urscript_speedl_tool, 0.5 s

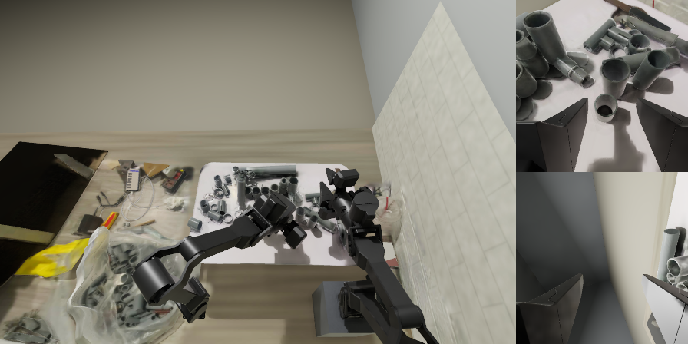R 193 718 441, -31 17 94, -15 96 -22, 54. L 89 843 369, 54 70 47, 66 -1 -75, 44. Camera 914, -1 84 54, 100 2 0

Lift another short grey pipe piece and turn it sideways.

speedl(in_tool([0.000, 0.000, 0.000, 0.00, 0.00, 0.00]), a=5) # right
rq_move(95) # right
speedl(in_tool([-0.024, -0.010, 0.046, 0.02, 0.00, -0.02]), a=5) # left
rq_move(140) # left
